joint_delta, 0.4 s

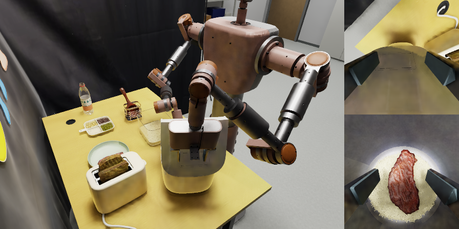R joints 151 -108 -147 -54 55 76 -28, 404 182 89, 4 49 -87, 100 -8 0, 78. L joints -148 -74 123 -91 -63 127 -110, 512 320 317, -11 -17 -98, 85 -53 0, 78. Camera 857 722 847, -46 -69 -56, -83 55 0

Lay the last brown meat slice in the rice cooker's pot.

R562504572419504615567499
